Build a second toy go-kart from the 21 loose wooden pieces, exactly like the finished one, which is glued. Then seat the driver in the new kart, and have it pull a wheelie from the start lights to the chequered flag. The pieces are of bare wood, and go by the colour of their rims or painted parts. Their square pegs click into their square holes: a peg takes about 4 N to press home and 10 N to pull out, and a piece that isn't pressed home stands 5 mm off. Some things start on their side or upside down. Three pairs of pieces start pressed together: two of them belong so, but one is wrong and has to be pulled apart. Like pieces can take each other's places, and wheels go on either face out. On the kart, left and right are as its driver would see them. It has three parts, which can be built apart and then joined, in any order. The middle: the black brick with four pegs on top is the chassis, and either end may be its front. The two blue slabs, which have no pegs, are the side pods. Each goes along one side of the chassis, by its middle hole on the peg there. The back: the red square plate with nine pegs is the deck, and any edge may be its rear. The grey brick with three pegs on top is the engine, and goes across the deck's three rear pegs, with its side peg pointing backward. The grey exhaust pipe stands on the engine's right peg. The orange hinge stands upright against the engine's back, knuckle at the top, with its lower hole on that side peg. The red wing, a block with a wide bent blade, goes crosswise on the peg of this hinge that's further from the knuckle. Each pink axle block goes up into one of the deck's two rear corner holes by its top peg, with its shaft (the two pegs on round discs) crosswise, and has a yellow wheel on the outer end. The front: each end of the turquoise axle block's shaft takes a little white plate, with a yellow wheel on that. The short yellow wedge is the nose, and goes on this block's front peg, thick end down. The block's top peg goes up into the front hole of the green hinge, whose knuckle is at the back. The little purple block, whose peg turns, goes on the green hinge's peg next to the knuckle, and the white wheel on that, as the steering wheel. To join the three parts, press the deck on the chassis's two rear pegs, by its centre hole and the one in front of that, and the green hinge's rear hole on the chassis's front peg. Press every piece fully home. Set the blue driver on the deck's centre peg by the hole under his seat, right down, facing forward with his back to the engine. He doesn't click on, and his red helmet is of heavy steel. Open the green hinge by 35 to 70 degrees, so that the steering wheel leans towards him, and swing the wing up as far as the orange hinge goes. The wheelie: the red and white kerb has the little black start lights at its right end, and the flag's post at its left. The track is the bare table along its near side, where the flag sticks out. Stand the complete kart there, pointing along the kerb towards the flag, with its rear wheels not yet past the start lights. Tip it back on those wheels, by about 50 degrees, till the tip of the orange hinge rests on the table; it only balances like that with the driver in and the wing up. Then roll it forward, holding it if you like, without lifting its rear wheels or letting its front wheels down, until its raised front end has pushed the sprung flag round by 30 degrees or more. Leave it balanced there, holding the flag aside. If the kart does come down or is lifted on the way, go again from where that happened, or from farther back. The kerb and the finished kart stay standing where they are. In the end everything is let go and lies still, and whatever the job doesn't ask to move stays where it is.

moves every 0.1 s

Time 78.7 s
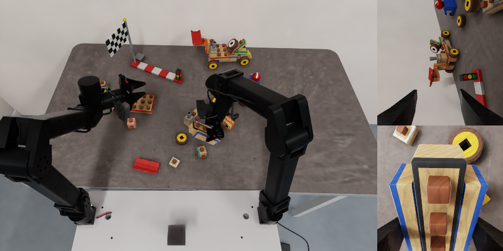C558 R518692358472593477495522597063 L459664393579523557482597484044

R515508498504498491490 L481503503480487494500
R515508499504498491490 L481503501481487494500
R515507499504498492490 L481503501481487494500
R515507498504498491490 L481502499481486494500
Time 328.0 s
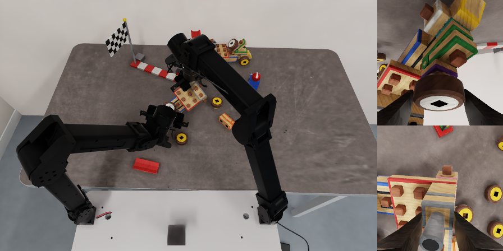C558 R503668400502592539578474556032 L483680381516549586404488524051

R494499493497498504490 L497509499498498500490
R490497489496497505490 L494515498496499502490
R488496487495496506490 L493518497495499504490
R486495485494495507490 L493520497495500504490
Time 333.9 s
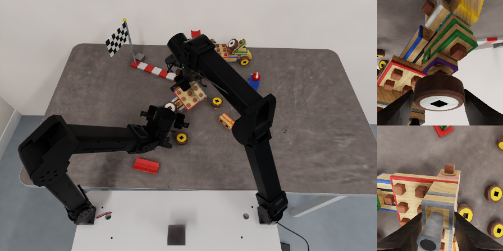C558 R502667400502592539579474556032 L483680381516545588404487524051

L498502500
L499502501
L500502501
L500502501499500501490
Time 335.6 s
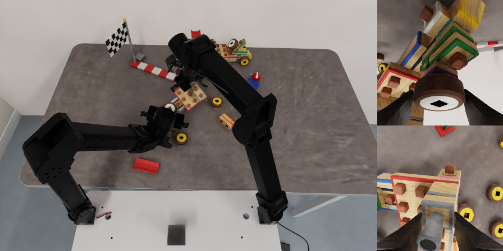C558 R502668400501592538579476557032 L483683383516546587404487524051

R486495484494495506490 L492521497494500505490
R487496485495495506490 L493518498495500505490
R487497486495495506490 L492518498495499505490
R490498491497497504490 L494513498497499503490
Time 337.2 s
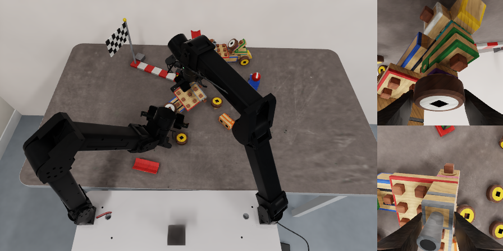C558 R502668400502592538579475556032 L483683383515547587404487524051

R502497502 L501496501
R502497502 L501496501
R502498502 L501497501
R501498502 L501498501
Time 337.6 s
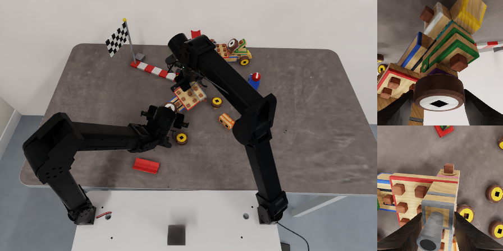C558 R502668400502592539579475556032 L483682383515546587404487524051

R501499502 L500498501
R501499502
hold
hold
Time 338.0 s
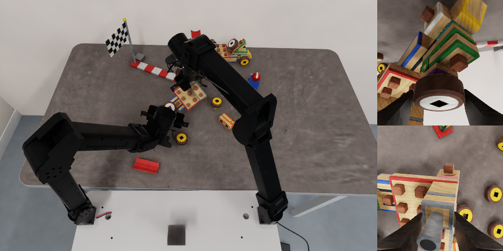C558 R502667401502592540579474556032 L483682383515546587404488524051

hold
hold
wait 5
L500501499501500500514
L500500499501500500514
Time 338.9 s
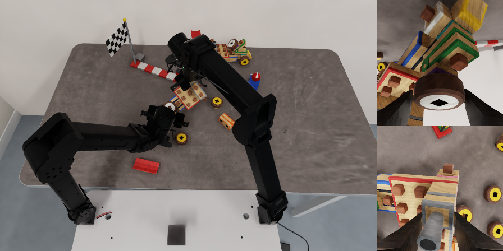C558 R503667401503591540579473555032 L483681383516545588403489524057

L500500500500500500511
R498500497 L498504500
R497500497 L498506499
R497500497 L499505499
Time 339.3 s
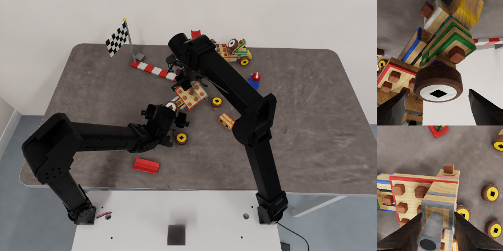C558 R504668402504591541579472555032 L484681383516544588404489524064

R497500497 L499504499
R497500497 L497498490
R498500498 L496492481
R498500498 L490488484497496495500
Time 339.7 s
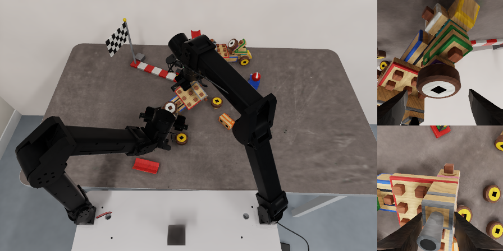C558 R503668401503592540579474555032 L482679379516546588403489524064

L482489491495492490500
L477493499493489487500
L477496503491488486500
L478497505491488484500
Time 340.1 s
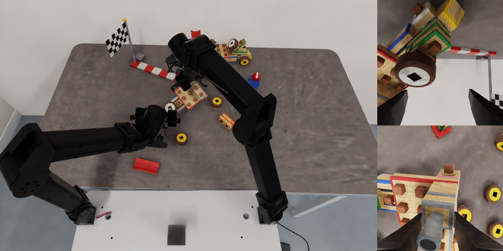C558 R503668401502592540579474555032 L474676379511551586401505509064

L478497504491488483500
L479497504492487483500
L480497503492487483500
L480497502492487484500
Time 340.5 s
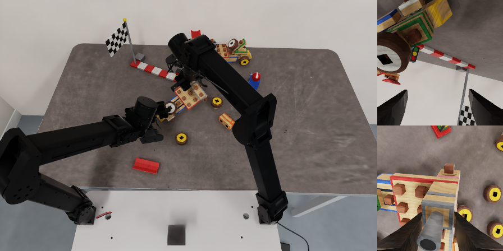C558 R503668401502592540579474555032 L464675381507557582404525490064

L480497502492487484500
L480497501493487483500
L480497500493486483500
L481497499493486483500
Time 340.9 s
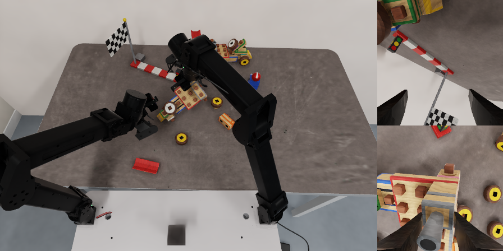C558 R503668401502592540579474555032 L455673382503562578414541470064

L481498498493486483500
L481498497494486484500
L482498497494486484500
L482497496494485484500
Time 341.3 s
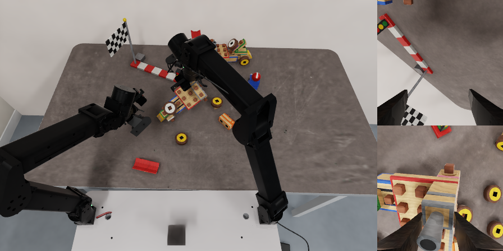C558 R503668401502592540579474555032 L448673381500567574428551454064

L483497495494485483500
L483498494494485483500
L484498493494485484500
L485498492495485484500
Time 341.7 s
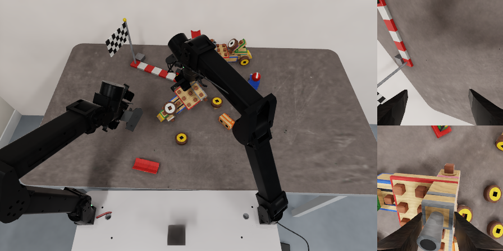C558 R503668401502592540579474555032 L439672379498573569452559435064

L485498492495485484500
L485499492495484484500
L486499491495484484500
L487498490496484484500
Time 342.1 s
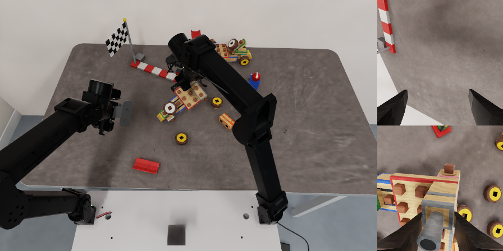C558 R503668401502592540579474555032 L431672376497577564478562424064

L488498490496484484500
L488498490496484484500
L489498489496484484500
L490498489496483485500
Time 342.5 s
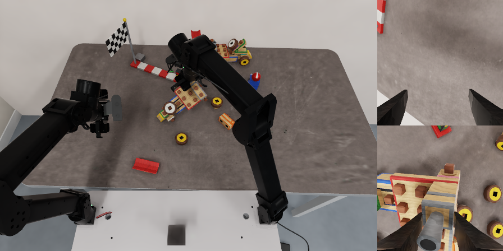C558 R503668401502592540579474555032 L425671372497581559506559420064

L490498488496483485500
R501490500 L490499488496483485500
R502481500499500500490 L491498488496483484500
R516488496495503501490 L494498489497485485500
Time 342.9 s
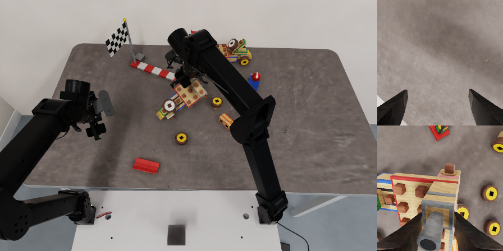C558 R503663401502592539579475556032 L420671368497584554533552421064

R530501489490506502490 L495498490497486487500
R533507489490507501490 L497498492498489490500
R531507488491507502490 L497498492498489490500
R528508485491507504490 L498498492498489489500
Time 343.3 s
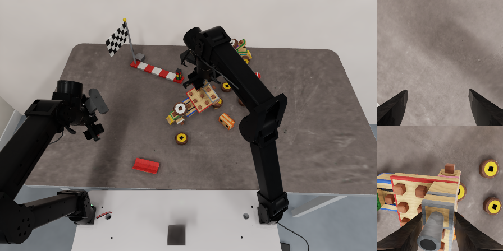C558 R516665396504596527584482552032 L417671364498586551551545426064

R527509482490508506490 L498498492498489489500
R528509481491509505490 L498498492499489490500
R527510480491509505490 L498498492499488490500
R524511479491508506490 L498498491498489490500
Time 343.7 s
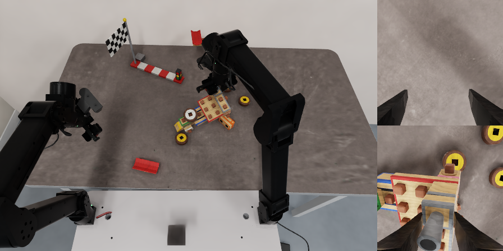C558 R527669388502599514590492543032 L414671361500587549566537434064

R522512476491508506490 L498499491498489490500
R521512473491508506490 L498498491498488490500
R521512472490508506490 L499498492498488490500
R519513471489508506490 L499498491498488490500
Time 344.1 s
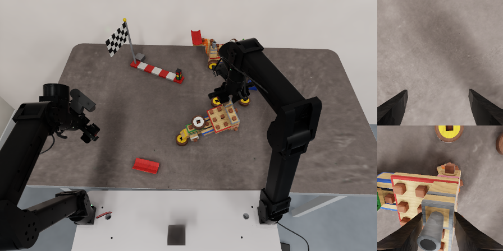C558 R537673379497600503594501533032 L412672358501589545579528445064

R517514469490508506490 L499497492499488489500
R515514468490508506490 L500497492499489490500
R514515466490508507490 L501497492499489490500
R513516466490508507490 L500498491499488490500
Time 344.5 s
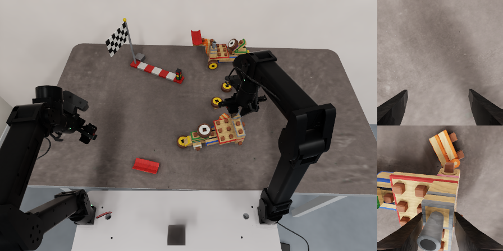C558 R543678369491600496597509523032 L410671355503590544587519455064

R511514468490507506490 L500498492499489491500
R505509478493505505490 L502498495499493493500
R502510482494504504490 L502498496499493494500
R501512484495503504490 L502497496499493493500
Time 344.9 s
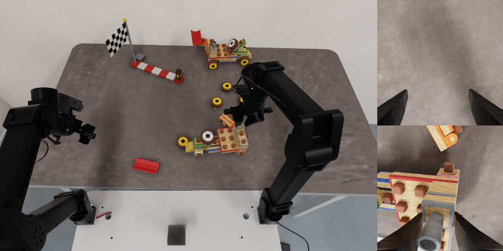C558 R547682361486598490598516515032 L409671352505590542594511467064

R502513483494503503490 L501497496500493494500
R501511485495502502490 L502497496500494494500
R501509488495502502490 L502497497500495495500
R501506492497501502490 L503498498500497496500
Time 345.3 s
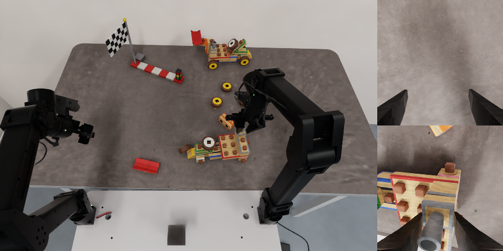C558 R548686357485598486598516512032 L409671350506591541596506474064

R498505495498501503490 L503497499501498497500
R497506495497500503490 L502497499501497496500
R497507495497500503490 L502497498501496496500
R497509495497500503490 L502497498500496496500
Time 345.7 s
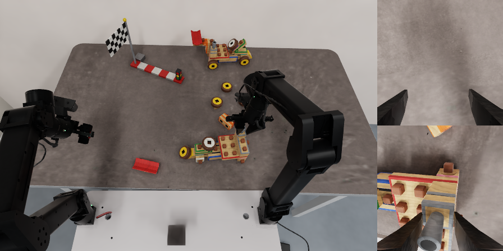C558 R548688357484598486598517511032 L409671349506591542598503479064

R497508495497500502490 L502498498500497496500
R497505495497500502490 L503498499501499497500
R498504494497500501490 L503497501
R498503494497500501490 L503498501
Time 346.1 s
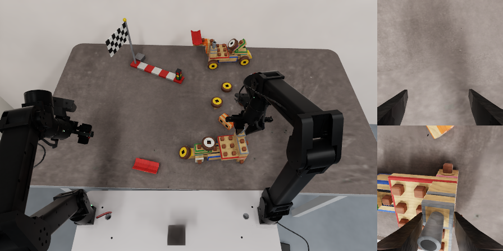C558 R548689357484598487598518511032 L409671349507591541598502480064

R498503494497500501490 L503498501
R498503494497500501490 L503498501
R498503494497500501490 L502498501
R498502494497500501490
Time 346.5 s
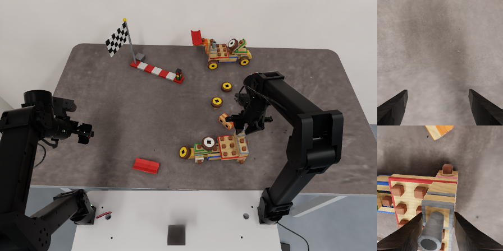C558 R548689358484598487598518511032 L409671349508591542598501480064

R498502495497500501490
R498501495497500501490
R499501495
R500501496
R500500496
R500500496
R500501496
R500500496
R500500497
R500500497
R500500496
R500500496
R500500497
R500500497498500501514
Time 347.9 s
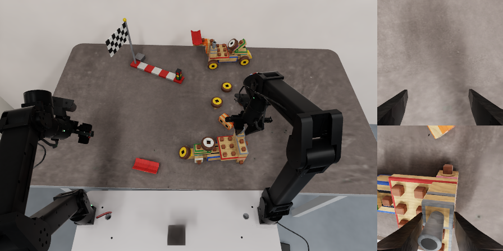C558 R547689357483598486598519511033 L409670349508590542598501480064

R500500497499500501513
R500500497499500500510
R503498509505500498500
R504498511505500498500
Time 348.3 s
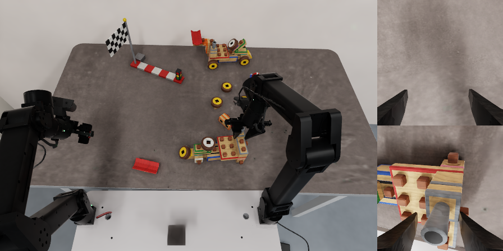C558 R547690354481597482597521510043 L409670349508590542598501480064

R503499508504500499500
R504494506 L504502501498497498500
R504488506 L507503502497494496500
R504481507501501499500 L512505502495489494500
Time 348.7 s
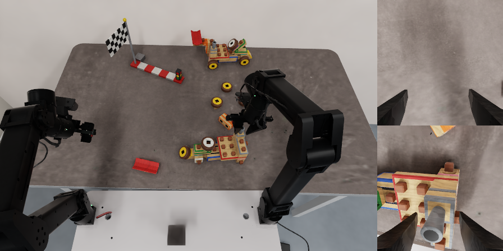C558 R548686357482597486597520510043 L412671350510591540599496484064

R504479506499503498500 L515506503493486492500
R503485509498508498506 L517508503492483492500
R501492512497512498506 L518509502491481492500
R500498513496515498516 L519508501491480493500
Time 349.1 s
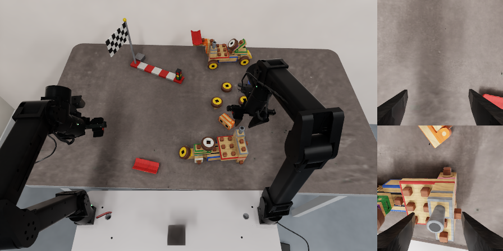C558 R548681362482597486598518501052 L420674351514593533599484504064

R499500514496515498513 L519508500491479493500
R498502514496516498519 L519509499490479494500
R498502514496516498513 L518509499490479495500
R497503513496516498516 L518510498490479497500
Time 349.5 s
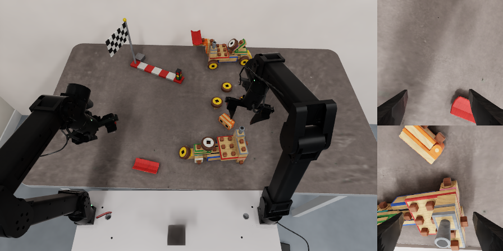C558 R547682368482597486597515482076 L429678350516596524593477530064

R497504513495516498511 L519510497490479498500
R496505513495516498505 L519510496490478499500
R496506513496516498500 L518510495491478500500
R496507513496515498500 L518510493491477501500
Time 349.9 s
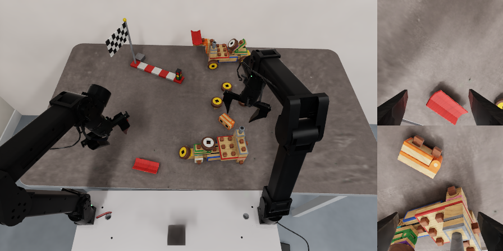C558 R545684374482597485592512463083 L438681348515598515581479555064

R496507513496515498500 L518510493491477501500
R496508512496516498500 L517511492492477502500
R496508512496516498500 L516512491492477504500
R496509513496516498500 L516512490493477505500
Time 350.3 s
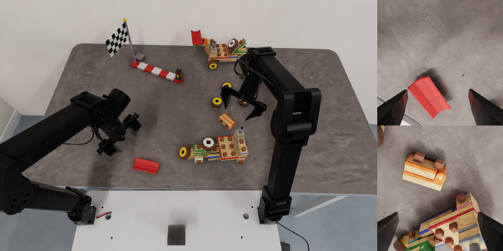C558 R544686379481597484584508446083 L448685345512599508564486576064

R496510513496516498500 L516512489493477505500
R496511512496515498500 L515513487494477506500
R495511512496515498500 L514513487495477507500
R497507507497510498500 L506509492497485506500
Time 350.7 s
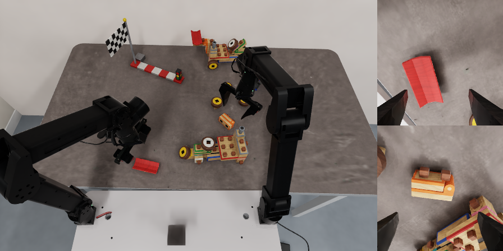C558 R542690384480597484573504432083 L456689340508600502543495590064

R498507505498508498500 L503508493498487506500
R498508505498508499500 L503509492499487506500
R498509505498507499500 L504510491498488506500
R498507504498505499500 L500507495499491506500
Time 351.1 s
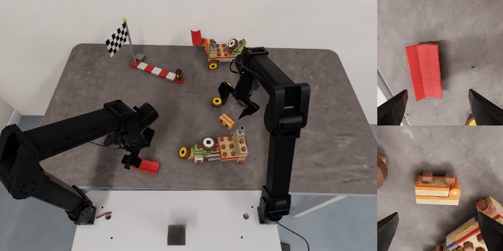C558 R541692386480596483568502427083 L460692337505600501531498595064

R499507502498503499500 L497508497500494505500
R499508499 L495508498500496504500
R499508499 L494510498500497504500
R498508498 L495510498500498505500
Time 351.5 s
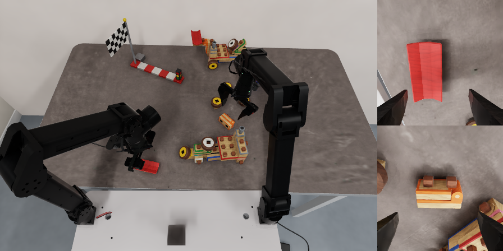C558 R541694386480596483566501425083 L461694337504600500525499597064

R498508498 L495510498500498505500
R499509498499502499500 L495509498500498504500
R499507499 L494506498500499504500
R500504499 L493504499500499504500
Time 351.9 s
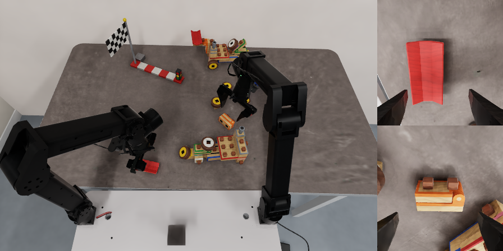C558 R540696386480596483566501425083 L462696336503600500523499597064

R500502499 L493503499500500504500
R500502499 L492503499500500504500
R501502498 L492502499500500504500
R501502498 L493502499500500504500
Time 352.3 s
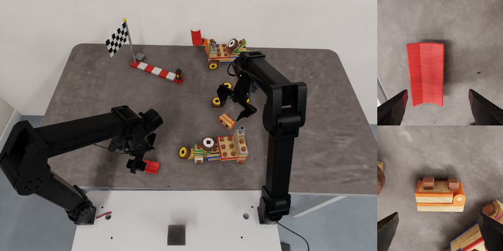C558 R540696386480596483565501424083 L461697336502600501523499597064

L494502499500500503500
L496501499
L498500499
hold
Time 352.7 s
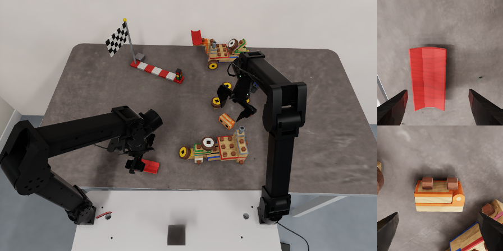C558 R540696386480596483565500424083 L460697336500600500523500597064

hold
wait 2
L501500497
L502500494
L503500493
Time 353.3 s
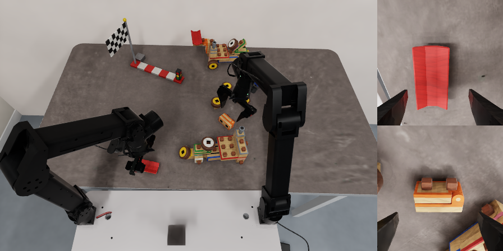C558 R540697386480597483565500424083 L460697335500600500523500597064

R500500500 L503500493
L503500493
L502500495500500501500
L501500497
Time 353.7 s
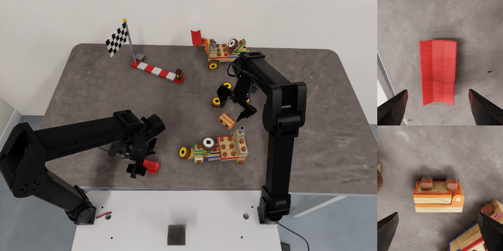C558 R540697386480596483565500424083 L461697332499600501523500597064

hold
hold
hold
R499506500 L500506501
R498511499 L500512501
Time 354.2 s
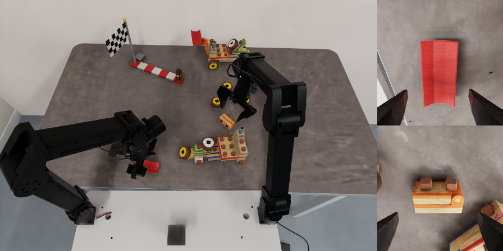C558 R540698385480596482565499424083 L461698332499600500523500597064

R496518498 L501519501
R495522498 L502522501
R496519499 L502519502
R497513500 L502514502
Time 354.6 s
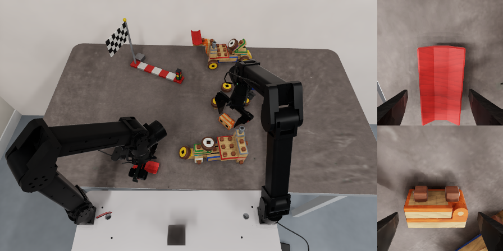C558 R539705384481596482565499424083 L461706332498600500523501597064

R498507501 L502508502
R498505501 L501505502
R498503501501500501460 L501503501500500499460
R499502501500500501460 L500502501500500500460
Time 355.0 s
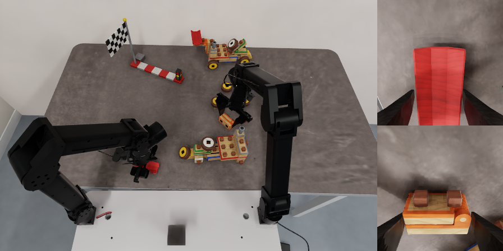C558 R539707384481597483565500424069 L462707332499600500523500597050

R499500501500500501460 L500501501500500500460
R499500500500500501460 L501501500500500500460
R499500500500500501460 L500501500500500500460
R499500501500500501460 L500501500500500500460
